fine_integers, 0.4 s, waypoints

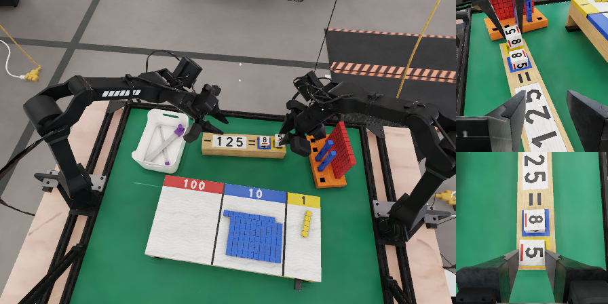R 238 -123 89, -12 50 -86, 99 4 -11, 30. L 231 66 137, -22 -82 -54, -97 26 0, 36. Camera -198 21 824, 45 3 -89, 9 -100 2
23756,-12310,8884,-18715,-18826,-3916,2972,23067,6568,13652,13604,-17745,7531,3583

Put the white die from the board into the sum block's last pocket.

23774,-12282,7774,-18721,-18832,-3914,0,23068,6566,13647,13609,-17752,7530,3591
